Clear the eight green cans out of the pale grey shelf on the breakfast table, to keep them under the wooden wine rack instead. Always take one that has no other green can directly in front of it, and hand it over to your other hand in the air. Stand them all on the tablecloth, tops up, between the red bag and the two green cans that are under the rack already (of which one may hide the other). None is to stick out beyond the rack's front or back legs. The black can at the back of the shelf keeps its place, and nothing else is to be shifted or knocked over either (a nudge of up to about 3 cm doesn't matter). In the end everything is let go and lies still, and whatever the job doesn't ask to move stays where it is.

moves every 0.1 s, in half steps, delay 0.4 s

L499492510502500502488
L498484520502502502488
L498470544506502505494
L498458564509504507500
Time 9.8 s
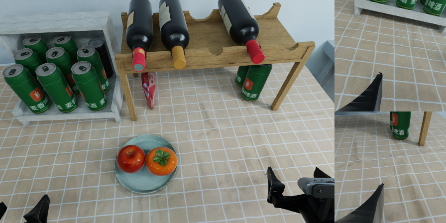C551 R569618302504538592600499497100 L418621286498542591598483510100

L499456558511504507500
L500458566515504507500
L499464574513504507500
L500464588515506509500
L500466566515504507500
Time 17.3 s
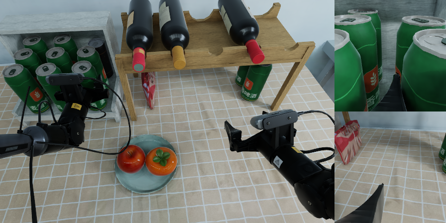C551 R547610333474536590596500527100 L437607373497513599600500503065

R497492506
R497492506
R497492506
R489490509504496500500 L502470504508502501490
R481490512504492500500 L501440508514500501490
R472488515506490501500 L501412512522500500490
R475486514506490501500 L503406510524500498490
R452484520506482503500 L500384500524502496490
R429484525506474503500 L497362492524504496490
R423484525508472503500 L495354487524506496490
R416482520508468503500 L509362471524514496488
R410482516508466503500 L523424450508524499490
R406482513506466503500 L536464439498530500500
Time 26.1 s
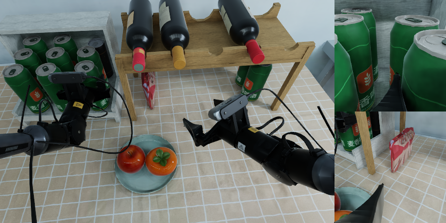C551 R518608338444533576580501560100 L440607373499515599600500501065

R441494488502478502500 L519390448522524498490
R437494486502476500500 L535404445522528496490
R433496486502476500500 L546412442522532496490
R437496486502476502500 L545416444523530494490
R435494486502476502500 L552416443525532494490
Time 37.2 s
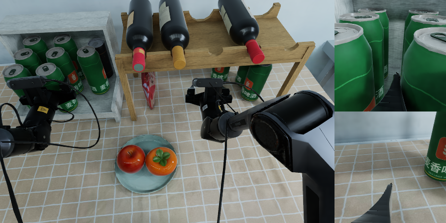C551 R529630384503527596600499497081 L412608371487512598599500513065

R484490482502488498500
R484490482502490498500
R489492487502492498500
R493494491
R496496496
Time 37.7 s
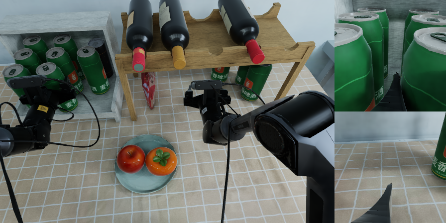C551 R526629381497526596600499504081 L412608372488513598599500513065

R498496496
R498496496
R498496496
R498496496
R498496496
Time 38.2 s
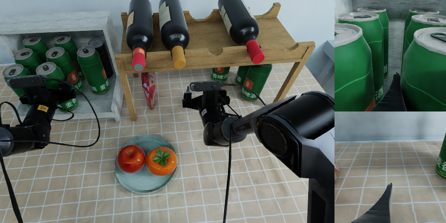C551 R524628380494526596600499507081 L412608372488513598599500513065

R498496496
R498496496
R498496498
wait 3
R493496493500496500500 L500468504508500501490
R487492487500492500500 L499438508516500502490
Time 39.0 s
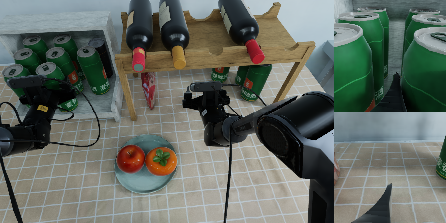C551 R524628379493526596600499508081 L412608372487513598599499513065

R484490482500488500500 L499412512522500504490
R485492487500490500500 L499406510526500504490
R471488471500480500500 L506384503526502504490
R454484455498470500500 L511362495528502505490
R456486456498472502500 L511364493528502505490
R452486455496472500500 L532372483528512505490
R452488453496470500500 L553386471524520504490
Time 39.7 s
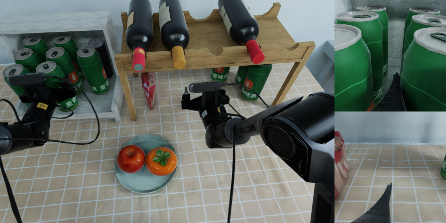C551 R522625377487525596599498513081 L412607372488516598599499512065

R450486451494468499500 L568396460522528504490
R449486449494466499517 L583408456522532504490
R451488449494468497517 L587416456522534502490
R451488449496468498510 L589422456522536502490
R465494465496478498500 L565426468522526502490
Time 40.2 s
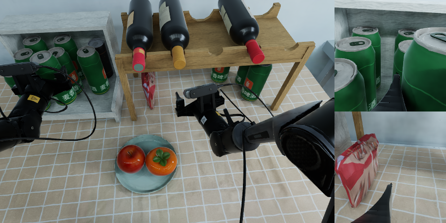C551 R513620368468524592594499533081 L417596369494514599600497507065

R465494465496476498500 L567426468524528500490
R462492460496474498500 L574426465524530498490
R456490452494470497500 L584426458522534496490
R467496463494478497500 L569428466524528498490
R467496463496478498500 L572426465524528496490
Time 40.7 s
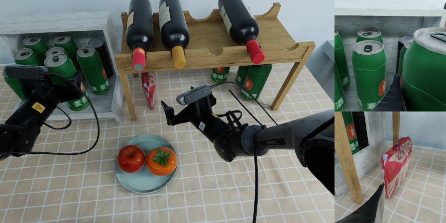C551 R503616359450524583585500552098 L431592361514515598599497486065

R464494460496476496500 L576428463524532496490
R456488454496470496500 L589426456523536494490
R469494465496478496500 L572426465525530494490
R467490467496478498500 L574426463525532492490
R461484464498476498500 L578426459523534492490
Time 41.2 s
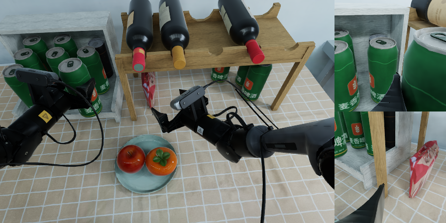C551 R496612351436524572575500566098 L443592354530516594595497470065

R454478457498472498500 L591426452523538492490
R465484471500480498500 L576428461523530492490
R468484475500480498500 L578428461523532490490
R466484473500480498500 L582430460521534490490
R461478466498476498500 L595428455521540488490
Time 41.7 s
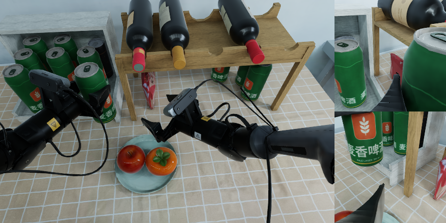C551 R488610342423526559561501579098 L456590348547516587588497453065

R470484477500482498500 L576428465521532488490
R479488486500488498500 L577426467521532488490
R485492493500492498500 L585432470519534488490
R485490493500492500500 L589436468517536488490
R488490499 L583440470517532488490
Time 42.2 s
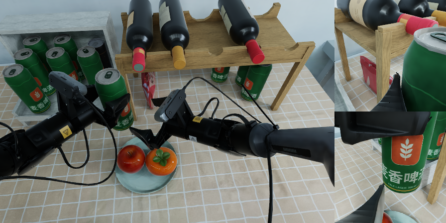C551 R481606334414526545546501589098 L470589341562516577578496438065

R494492503 L571442473515528487490
R495492506500500500460 L548442480515520487490
R497494508500502500460 L532442485515514487490
R497494508502502500465 L519442488515510487490
R488490495502498502483 L517440492517508488490
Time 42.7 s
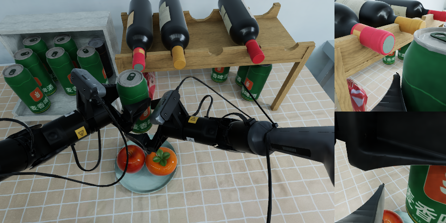C551 R478606331412527538540501592098 L484587337574514566567497426065

R487490493502496502485 L517440492517508488490
R487492493502496502485 L517440492517508488490
R487490493504496502485 L517440492517508488490
R504472498505500507490 L508468481513508493535
R520452504507504513490 L499496472508510497535
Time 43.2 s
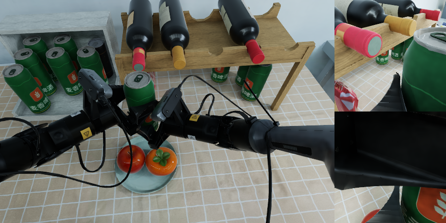C551 R479606333413528540542501591066 L487587335576515563564496423065

R526442506509506515490 L491520469504508502525
R544438522512514517490 L472544477495500508506
R561446534512518517490 L456542482495492510500
R573456539510522517490 L447532487497490508500
R574464543510522517490 L442532503499482506500
R574466543512522517490 L438534518498476504500
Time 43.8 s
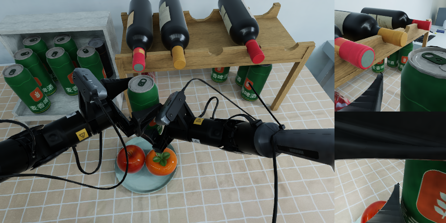C551 R483607331414530541543502590066 L487584333579509561561497421098

R574468545514520517490 L435536528498472504500
R551462535515514515490 L452530520498478504500
R537478536517516516490 L451534528498474504500
R530502539517518516490 L444538539495468506500
R526506539515518513490 L448540539493470505500
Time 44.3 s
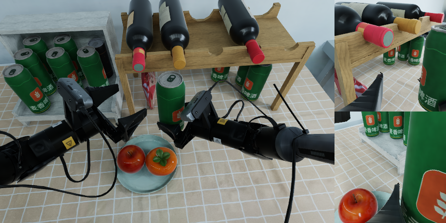C551 R498610337420530552555502583066 L477587333572510569569497428098

R517510554515520513490 L448550541491470505490
R508510569515522511490 L450552541491470505490
R501514578515522511490 L450550543491470507494
R491500592517522512490 L450546545493470505500
R484484601519522512490 L451544546493470505500
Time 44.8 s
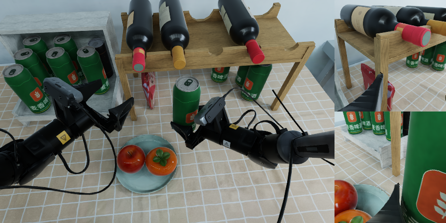C551 R506617341425528560563502577066 L468588340558508581581498442096

R480474607519520512490 L453542546493470505500
R486462581517516512490 L467534529495480506500
R488454581517514510490 L471532527495482506500
R486448589515514509490 L473534530495480506500
R482444605517516510490 L469534535495476506500
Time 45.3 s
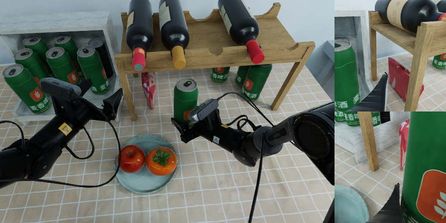C551 R506628354434529570573502568066 L458593349540509591592497460089

R486444587515514509490 L473530528496482504500
R486442587515514509490 L475530528496482504500
R483440591515514509490 L475530532496480504500
R482436603517514512490 L470532537495476506500
R486436585517512512490 L475530528495482506500
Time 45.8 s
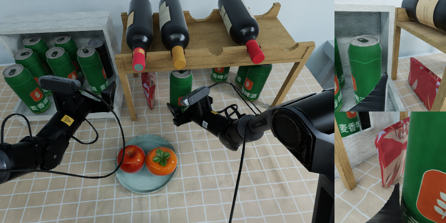C551 R504629368440527575579501562066 L451596356525510596597497475089

R486432587517512512490 L475530526495482506500
R485430593517514512490 L477530528495482506500
R482426603519514512490 L475530534495478506500
R486428583519512512490 L479528526495482506500
R486426583519512512490 L480528524495484506500
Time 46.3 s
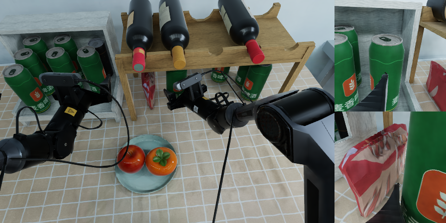C551 R501629383446527580583500556066 L446597363511511599599496489089

R484424589519512512490 L479528526495484506500
R482420601519512512490 L479528530495482506500
R483420595519512512490 L481528526495482506500
R486422587519512510490 L484528523495484506500
R493454556513508507490 L491526511495492506500
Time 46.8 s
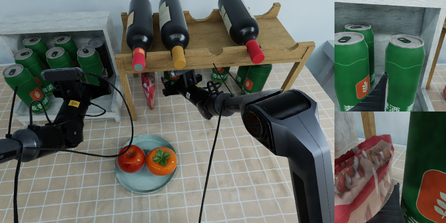C551 R499629398452526584587500549066 L441599370498510599600496503089

R497476530510506505490 L496524504495498506500
R499488512508502505490 L500522500495500506500
R499484510508502505490 L502522498495500506500
R497470510510502505490 L502522498495500508500
R497464510509502507517 L502522498495502508500
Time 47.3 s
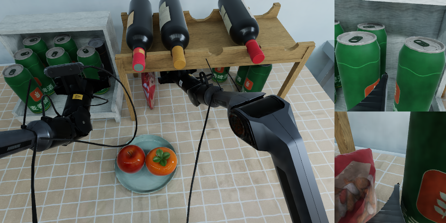C551 R496632412458527587590499544066 L438600375487510599599496514089

R497470508509502507517 L502522498495502506500
R499478506508502505513 L502522498495502506500
R502492502 L502522498495502506500
R502504500500502502500 L502522498495502506500
R502510498498502500500 L502520498495502506500
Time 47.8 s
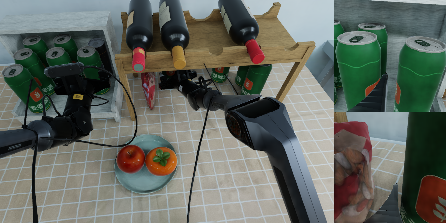C551 R496637412459529586590499543074 L437600375486510599599496514089

R504516498 L502522498495502506500
R504516498496502500500 L502522498495502508500
R504512498 L502522498495502506500
R504510500 L502522498495502506500
R504510500 L502522498493502505500
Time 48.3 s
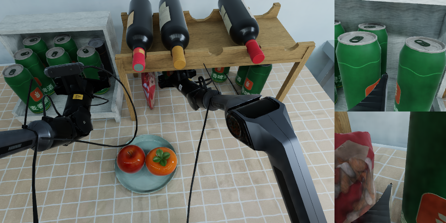C551 R496635412458526587590499544081 L437600375486510599599496514089

R504508500 L502522498493502505500
R504508500 L502522498495502506500
R504508502 L502522498493502505500
R504508502 L502522498493502505500
R502506502 L502522498493502505500
R504506502 L502522498493502505500
R504506502 L502522498493502505500
R504506502 L502522498495502506500
R504506502 L502520498496502504500
R504508502 L502514498
